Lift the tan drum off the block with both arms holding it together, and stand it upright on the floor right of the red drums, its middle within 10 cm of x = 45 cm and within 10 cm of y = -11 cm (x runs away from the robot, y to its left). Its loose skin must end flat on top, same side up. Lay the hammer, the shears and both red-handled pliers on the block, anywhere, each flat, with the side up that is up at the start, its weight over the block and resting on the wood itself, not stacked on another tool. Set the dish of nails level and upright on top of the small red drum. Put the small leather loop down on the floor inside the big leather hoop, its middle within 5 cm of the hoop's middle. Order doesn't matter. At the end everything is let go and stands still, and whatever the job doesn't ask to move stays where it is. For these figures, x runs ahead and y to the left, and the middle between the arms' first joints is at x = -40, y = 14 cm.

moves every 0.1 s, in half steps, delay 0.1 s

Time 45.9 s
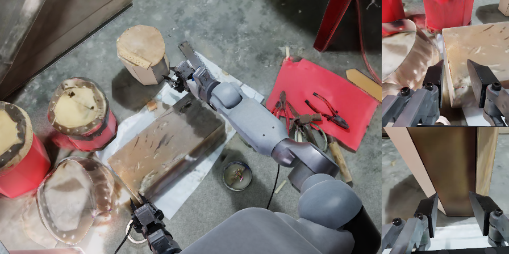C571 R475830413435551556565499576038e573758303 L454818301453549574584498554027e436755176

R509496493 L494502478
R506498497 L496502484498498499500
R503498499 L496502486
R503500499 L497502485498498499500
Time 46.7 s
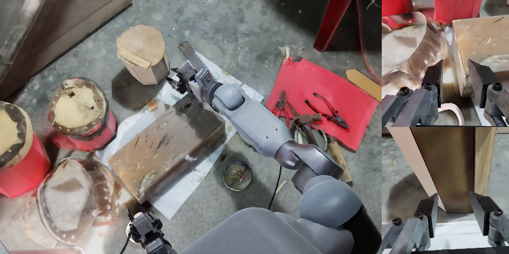C571 R477830412435552556565499576038e575758302 L453819295451550571582499557027e436753172

hold
hold
R508498495499502497500 L498504496498498499500
R515498490499504497500 L498510492498498496500
R529494478498508499500 L497522485492496493500
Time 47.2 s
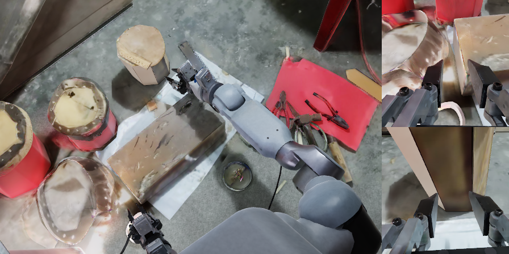C571 R478830411436552557566499575038e577759301 L452820294451551570582499557027e436753172

R544496468497510498500 L495532476489492491500
R553494462495512497500 L495536474489492491506
R554490460495512497500 L496538475488492488506
R552488459497512498505 L495540474488492488506
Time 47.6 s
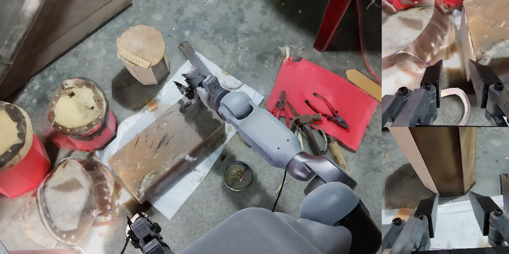C571 R487829405442556560572499570038e584760293 L451826289451560564579498562030e437753171

R555488458497514498505 L492538474489492491500e516502489
R555490458497514498505 L494542471487492490500e517502487
R555490458497512498500 L497542470487490487500
R555492458495512497500 L493540473488490488500
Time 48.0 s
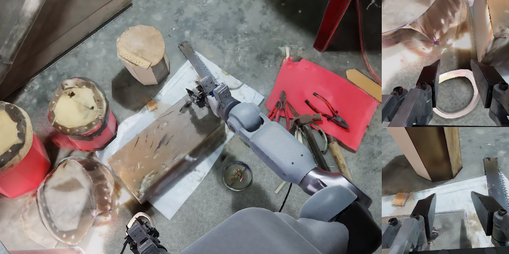C571 R499827397450558564578500562043e592760282 L450835283453569555575498567034e439753169

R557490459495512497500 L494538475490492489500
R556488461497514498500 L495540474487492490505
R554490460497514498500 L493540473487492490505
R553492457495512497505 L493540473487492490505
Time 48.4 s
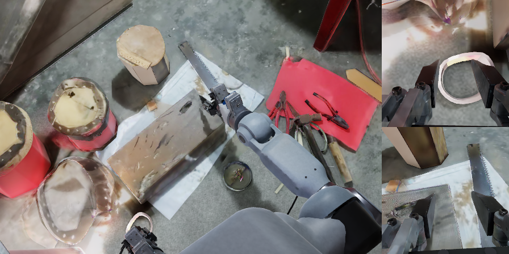C571 R511826390457562566584499554044e599759273 L449842278456577546570498571037e440753168

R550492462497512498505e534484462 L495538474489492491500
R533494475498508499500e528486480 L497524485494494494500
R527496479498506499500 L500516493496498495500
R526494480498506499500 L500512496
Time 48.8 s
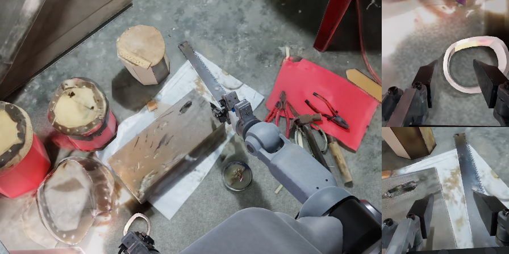C571 R520825383463564568588499548048e604756265 L448848273458582539566499575040e440753168

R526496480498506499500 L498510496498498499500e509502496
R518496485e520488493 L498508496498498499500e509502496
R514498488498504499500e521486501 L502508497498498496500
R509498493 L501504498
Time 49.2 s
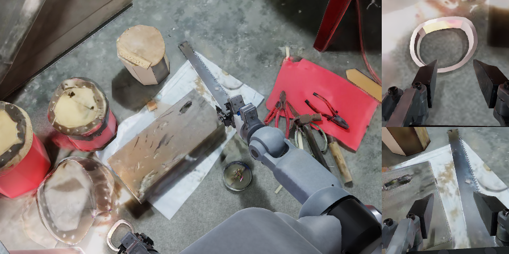C571 R525824380467565568590499545048e607755262 L447850272459583537566499575040e441754168

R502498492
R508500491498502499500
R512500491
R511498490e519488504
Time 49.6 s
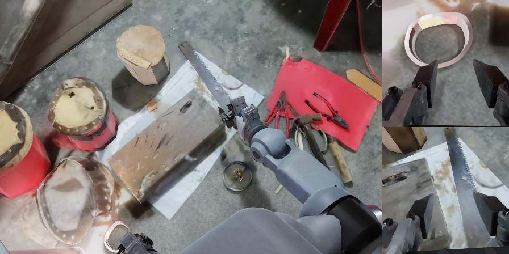C571 R526824379468566568590499543048e609753262 L447850272459584537565499576040e441754168

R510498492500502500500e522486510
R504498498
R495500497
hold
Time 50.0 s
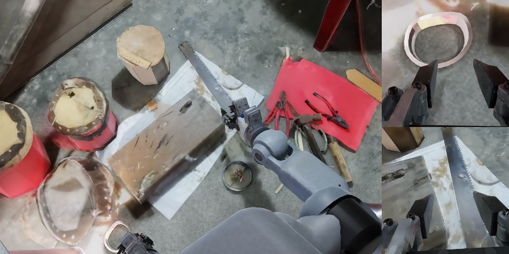C571 R528824378469566568591499542048e611752263 L447850272459584537565499576040e441754168

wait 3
L495502497
L487502495
L463502488
L446502482
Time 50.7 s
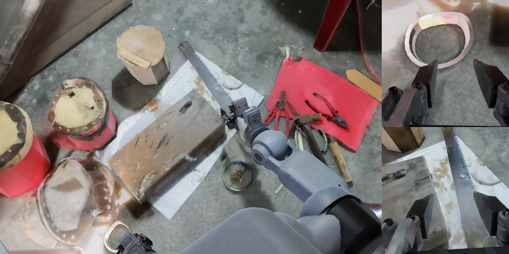C571 R528824378469566568591499542048e611752263 L446851272460584537566498576040e440753167

L434502477
L434502477
L438506480
L441508482
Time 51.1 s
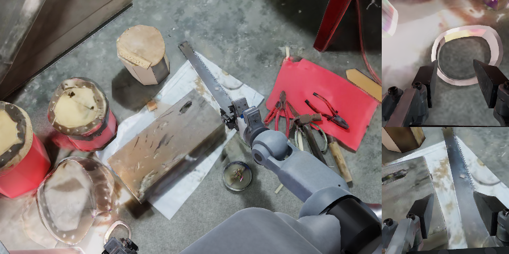C571 R528824378469566568591499542048e611752263 L435851268460584537566498575040e435748164

L461524487e502496492
L479536492e516510500
L498542492
L495540492
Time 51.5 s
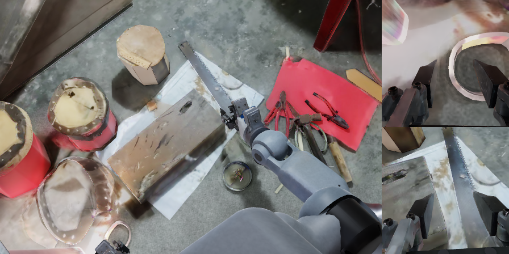C571 R528824378469566568591499542048e611752263 L429856266460584537566498575040e434747163

L495530497
L497522498
L497510501501500503460
L498504499499500502460
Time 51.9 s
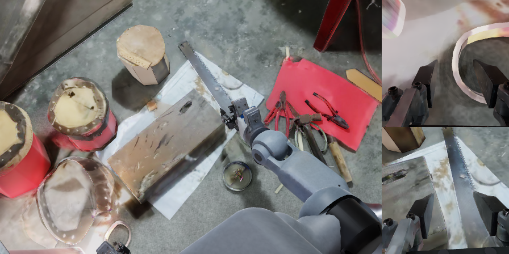C571 R528824378469566568591499542048e611752263 L428861266459584537565499576035e436749165

L498500499500500500471
L498500499500500500491
L498500499500500500492
L498500499499500502492
L498500499499500502492
L499496497
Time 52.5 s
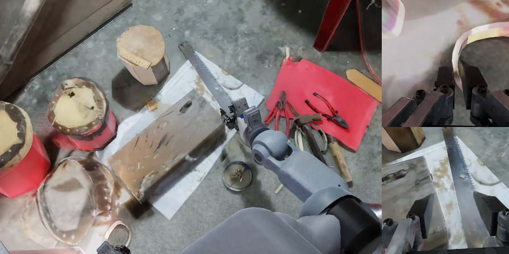C571 R528824378469566568591499542048e611752263 L428861266459583537566499576008e436749165

L500490496
L503472495
L506458494
L505448496
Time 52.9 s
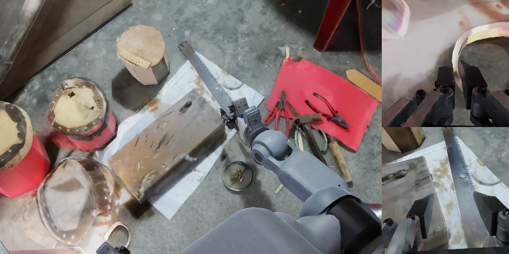C571 R528824378469566568591499542048e611752263 L429858265459584536565500576008e435748163

L508446495
L506456497
L507468500
L503484499
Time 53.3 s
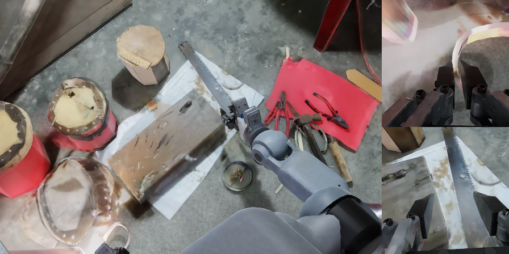C571 R528824378469566568591499542048e611752263 L430849264459583536565499576008e433745160

L500492500
hold
hold
hold
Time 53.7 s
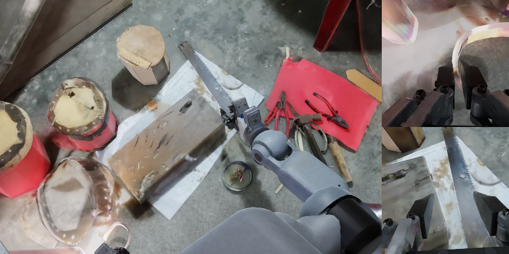C571 R528824378469566568591499542048e611752263 L430848264459583537565499576008e432744160

hold
L494492503
L490486506
L476468516
L469456526
L458454540503496499492
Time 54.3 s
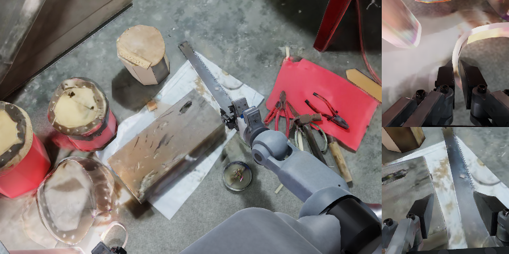C571 R528824378469566568591499542048e611752263 L427844265459584536566500576008e431743160

L457464545503494499492
L451476552503492502492
L452486558502490501492
L449494558500488500492
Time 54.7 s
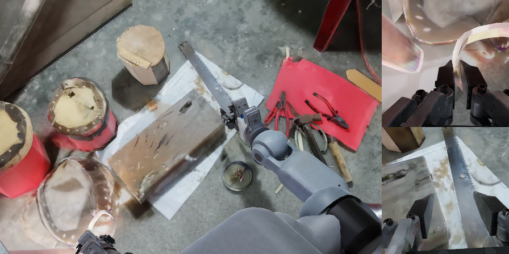C571 R528824378469566568591499542048e611752263 L419838273458584535562499578008e428744164

L445494558502488501492e517536545
L445496554502490501492e514532543
L445498549502490501492
L439500548501494503492
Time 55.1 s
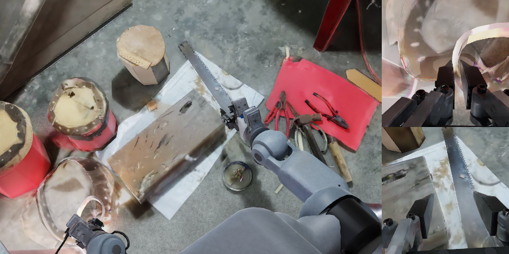C571 R528824378469566568591499542048e611752263 L409838284456584532556499583008e430750172

L439502545499496502492
L438506542
L438506542
L446518536
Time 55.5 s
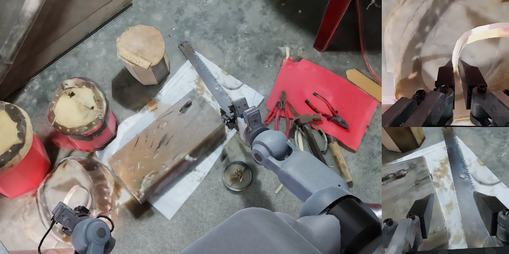C571 R528824378469566568591499542048e611752263 L397838292454584531555499584008e428752181

L455528529
L471546518
L482560510
L494542503e517514515
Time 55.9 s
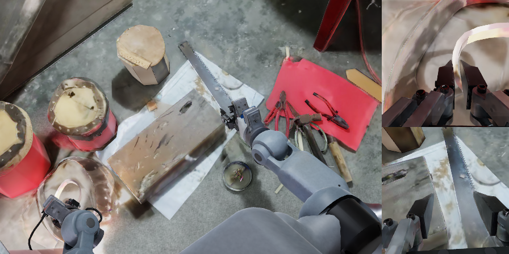C571 R528824378469566568591499542048e611752263 L390844297454583531554499584008e427753187

L496536502e518514513
L498538503
L498544499
L497530501
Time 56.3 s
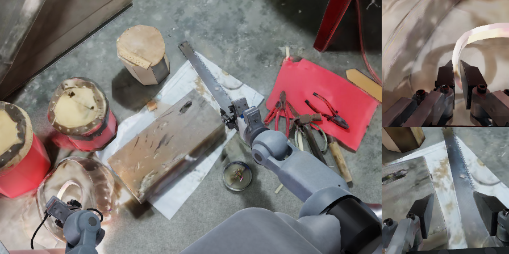C571 R528824378469566568591499542048e611752263 L389852298454583531554499584008e430755190

L498522503
L500520504
L502520504
L501518503
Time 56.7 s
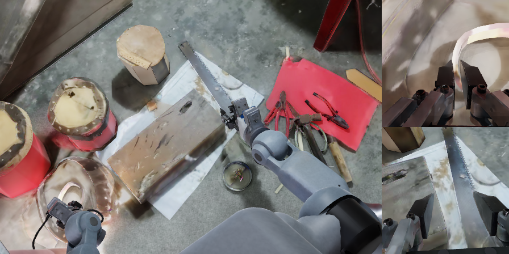C571 R528824378469566568591499542048e611752263 L388857298454583530554499584008e431756192

L500516504
L501510503
L502510504
L502512504
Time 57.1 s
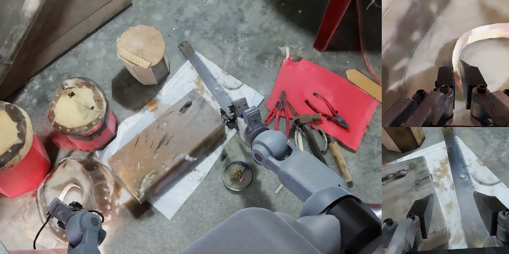C571 R528824378469566568591499542048e611752263 L388860298454584530554500584008e431757193

L502508504501500498524
L502502504500500500524
L502500504500500500520
L502500504500500500506
